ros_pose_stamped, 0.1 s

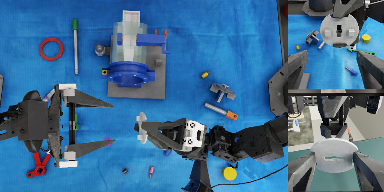R -113 -15 249, 16 96 25, -2 -25 97, 41. L -108 54 263, 7 -97 -25, -100 -6 -4, 56. Camera -168 -2 809, 21 -2 -98, 1 -100 2
right_pose: {position: {x: -0.1134, y: -0.0146, z: 0.2489}, orientation: {x: 0.059, y: 0.610, z: 0.788, w: 0.056}}
right_gripper: {position: 0.0415}
left_pose: {position: {x: -0.1076, y: 0.0536, z: 0.2629}, orientation: {x: 0.567, y: -0.551, z: 0.456, w: 0.409}}
left_gripper: {position: 0.0556}

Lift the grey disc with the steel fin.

right_pose: {position: {x: -0.1092, y: -0.0154, z: 0.2479}, orientation: {x: 0.059, y: 0.611, z: 0.787, w: 0.061}}
right_gripper: {position: 0.0000}
left_pose: {position: {x: -0.1075, y: 0.0536, z: 0.2632}, orientation: {x: 0.568, y: -0.550, z: 0.456, w: 0.410}}
left_gripper: {position: 0.0561}
